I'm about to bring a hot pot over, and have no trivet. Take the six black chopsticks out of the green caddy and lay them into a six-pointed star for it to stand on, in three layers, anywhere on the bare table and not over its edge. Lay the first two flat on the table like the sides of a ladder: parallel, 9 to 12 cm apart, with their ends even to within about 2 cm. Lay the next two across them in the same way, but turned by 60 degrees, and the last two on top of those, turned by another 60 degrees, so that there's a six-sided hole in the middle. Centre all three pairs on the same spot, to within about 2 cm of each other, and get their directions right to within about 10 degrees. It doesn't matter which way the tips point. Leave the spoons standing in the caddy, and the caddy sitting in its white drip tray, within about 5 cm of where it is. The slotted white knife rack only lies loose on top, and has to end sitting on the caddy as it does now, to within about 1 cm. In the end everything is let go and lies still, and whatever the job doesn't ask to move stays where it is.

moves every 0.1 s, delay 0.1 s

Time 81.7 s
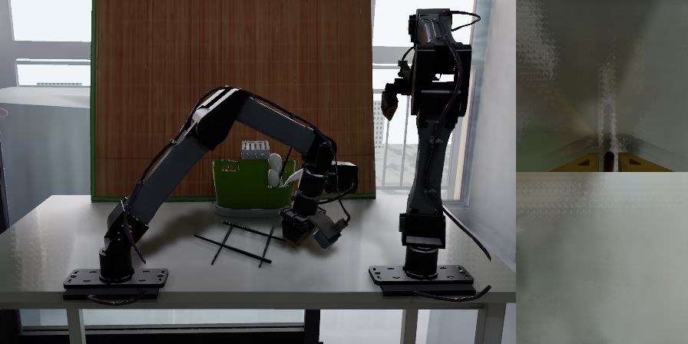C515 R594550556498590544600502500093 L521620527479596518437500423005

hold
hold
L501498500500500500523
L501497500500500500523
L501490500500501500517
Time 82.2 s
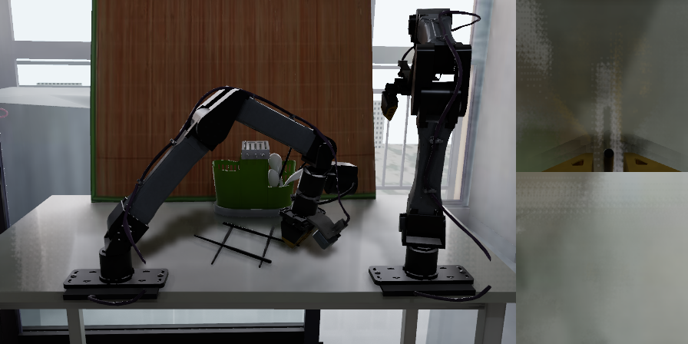C515 R594550556498590544600502500093 L521620527478596517437500423027

L502483500
L504468506500499495500
L507454512500496490500
L508444522499493482500
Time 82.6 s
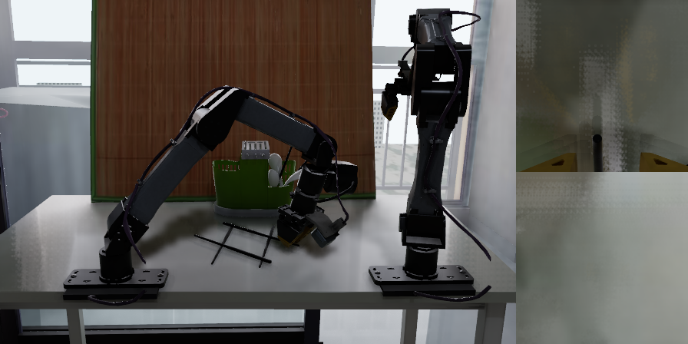C515 R594550556498590544600502500093 L520618527476596516437497423027

L507435531499489476500
L506433538499487471500
L508437538500488469500
L511445536500489468500
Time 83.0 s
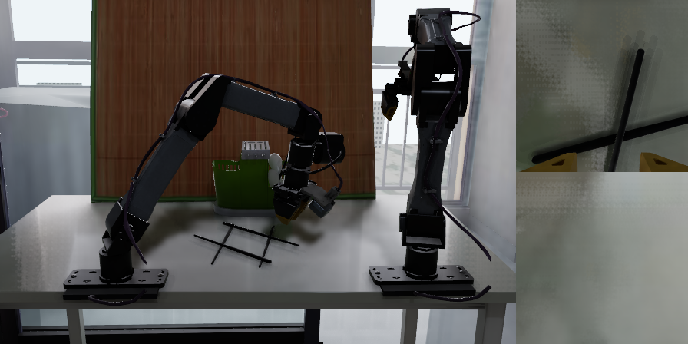C515 R594550556498590544600502500093 L518603536492599511449505414027

L514452535501490467500
L514455536501490467500
L515454538502489466500
L516451540503489465500
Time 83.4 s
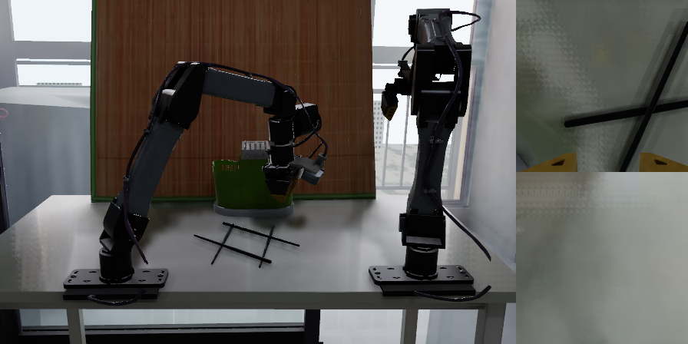C515 R594550556498590544600502500093 L517595546512599507463511408027

L516449540504489464500
L516447541505489463500
L516446542505488463500
L515444543506488462500
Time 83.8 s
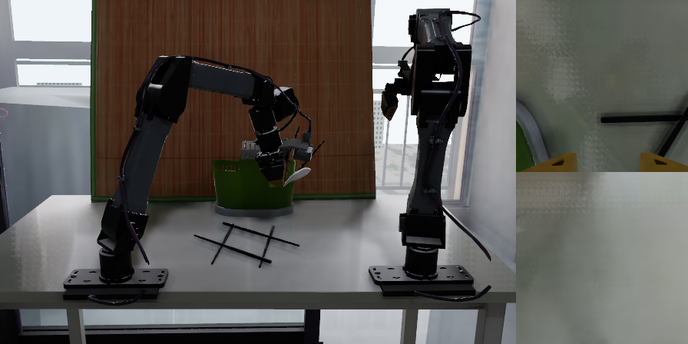C515 R594550556498590544600502500093 L516588556534594508480516403027

L515442545506488462500
L513440545507489462500
L513437547508489462500
L511437547508489462500
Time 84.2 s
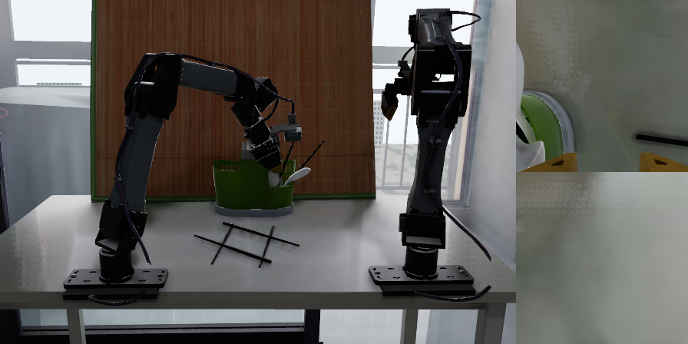C515 R594550556498590544600502500093 L515582567555583512499515401027

L510435547509489462500
L510435546510490463500
L510436543511491466500
L510436538512493469500
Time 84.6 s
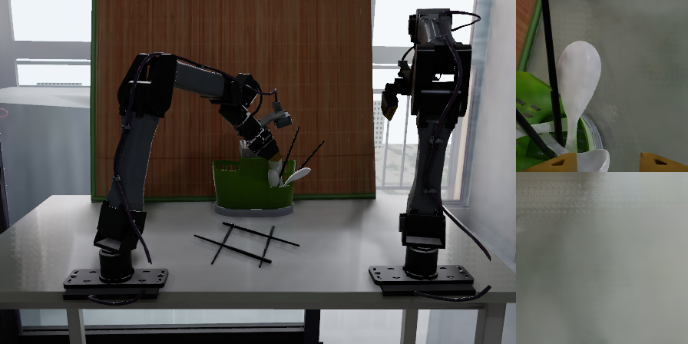C515 R594550556498590544600502500093 L515577578569570518515511402027

L513443533512495474500
L515451528512497478500
L515458525511498481500
L514464524511498484500
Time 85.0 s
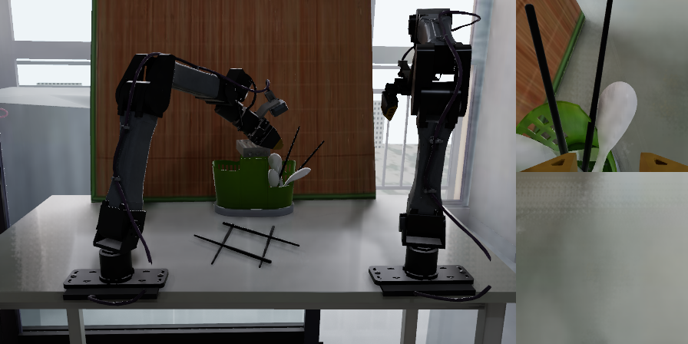C515 R594550556498590544600502500093 L517570584578558524524508403027

L512469523510499486500
L511471523510499487500
L511470523510499487500
L511468524511498487500
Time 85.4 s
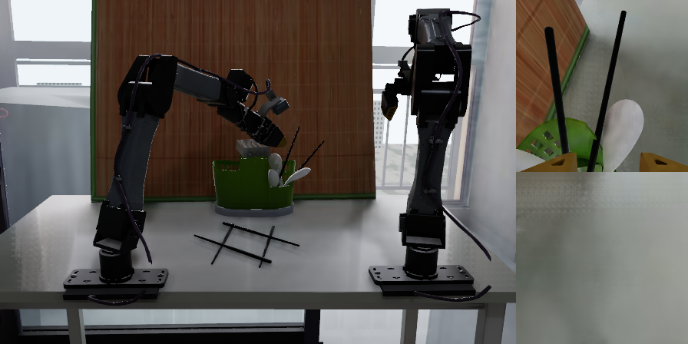C515 R594550556498590544600502500093 L519570587580554525527505404027

L510466523512499488500
L508465521512499489500
L507464519513500489500
L506462517513500490500
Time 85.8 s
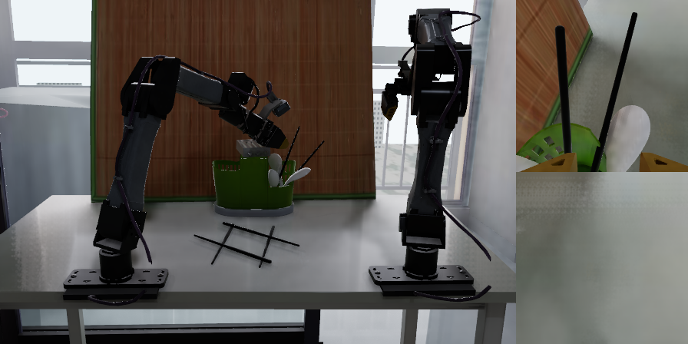C515 R594550556498590544600502500093 L520571588581553526528504404027

L506463517513500490500
L505464516513500490500
L505467515512500491500
L504474512510501493500
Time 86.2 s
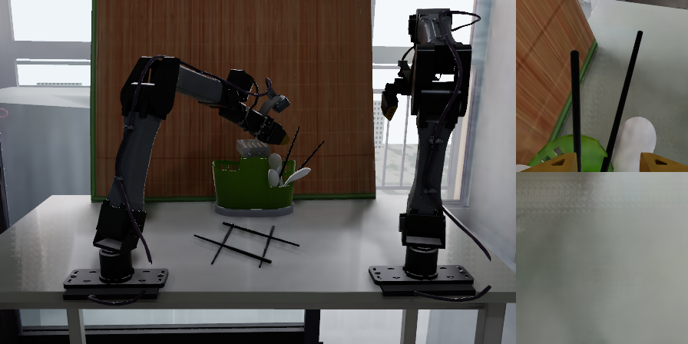C515 R594550556498590544600502500093 L521567591583548529529507404027

L504480508508501495500
L503487504506501497500
L502495502503500499500
hold
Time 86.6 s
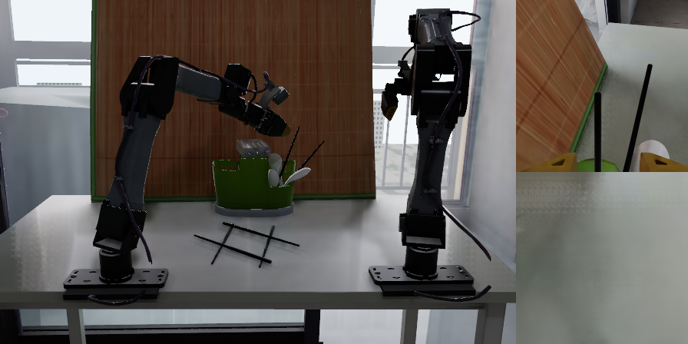C515 R594550556498590544600502500093 L522562593585542531529512405027

hold
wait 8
L507504503
L513505507
L516507510501499500500
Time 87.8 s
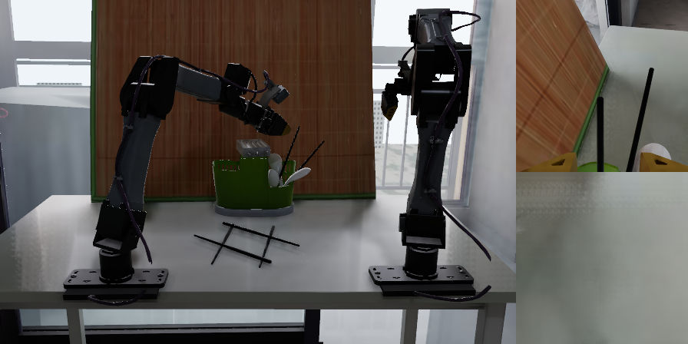C515 R594550556498590544600502500093 L522561594586541531529513405027

L516510509
L515510506
L514505507
L512501507
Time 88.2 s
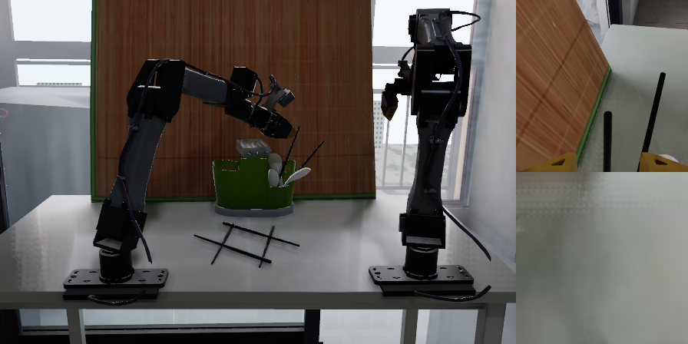C515 R594550556498590544600502500093 L526564596585542531528513405027

L512501506
L512502506
L512504505
L509504504
